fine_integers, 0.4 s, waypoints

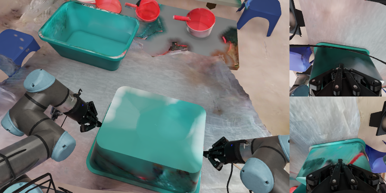R 324 -235 165, 10 48 -87, -98 22 1, 0. L 328 198 168, 10 -49 -87, 98 20 0, 0. Camera -6 1 956, 55 6 -84, 24 -97 9
32389,-23455,16545,-16891,21158,4508,50,32820,19838,16772,17061,20889,-4542,0

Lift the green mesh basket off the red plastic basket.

34527,-23299,19347,-16854,21114,4589,0,34965,19688,19675,17065,20817,-4620,0
